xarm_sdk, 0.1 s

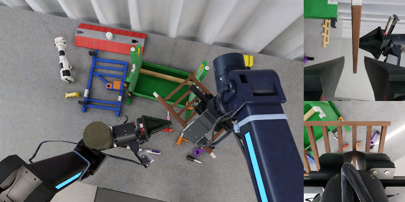R 411 -153 211, -8 5 -100, -60 -80 1, 8. L 372 -48 211, 40 -91 -7, 8 -4 100, 35. Camera 311 -16 768, 21 3 -98, 18 -98 1
right.set_servo_cartesian([410.7, -153.4, 210.8, 179.5, 5.4, -37.3])
right.set_gripper_position(78)
left.set_servo_cartesian([371.9, -47.9, 210.5, 94.1, 3.0, 23.9])
left.set_gripper_position(344)

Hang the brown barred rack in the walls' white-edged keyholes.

right.set_servo_cartesian([409.3, -153.4, 211.2, 179.1, 5.7, -37.4])
right.set_gripper_position(0)
left.set_servo_cartesian([374.0, -49.8, 209.6, 94.0, 3.0, 23.6])
left.set_gripper_position(335)
